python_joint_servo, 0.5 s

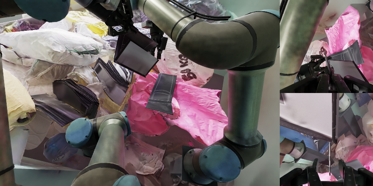R joints -52 -125 -57 -132 111 73, 446 22 397, -72 -10 -69, 44 69 -57, 46. L joints -63 -51 -105 -105 50 -38, 336 104 608, 40 -51 -76, -75 29 -59, 3. Camera -89 -19 867, 52 14 -84, 21 -98 -3
right.servo_j([-0.909, -2.176, -0.989, -2.306, 1.934, 1.279])
right.gripper.move(0.046)
left.servo_j([-1.101, -0.895, -1.833, -1.825, 0.879, -0.667])
left.gripper.move(0.003)

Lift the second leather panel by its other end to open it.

right.servo_j([-0.898, -2.143, -1.074, -2.251, 1.941, 1.287])
left.gripper.move(0.000)
